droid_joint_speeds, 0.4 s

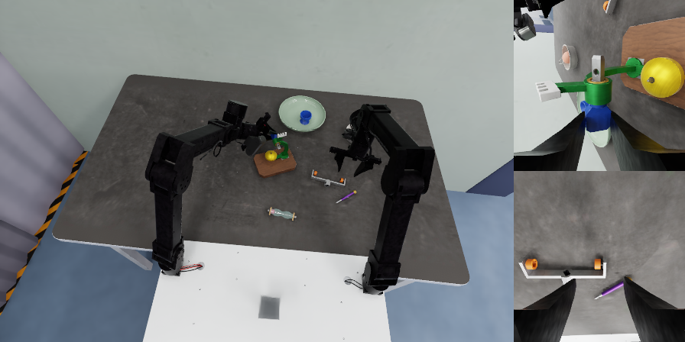R joints 8 121 102 -81 -6 16, 360 -245 61, -24 9 -97, -18 -98 -5, 54. L joints -19 111 78 -5 37 120, 453 32 119, 36 -77 -53, -20 49 -85, 27. Camera -181 40 911, 52 3 -86, 9 -100 1

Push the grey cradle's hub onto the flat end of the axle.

[0.01, 0.02, -0.16, 0.18, 0.01, 0.02, 0.63, 0.00, 0.00, 0.00, 0.00, 0.00, 0.00, 0.93]
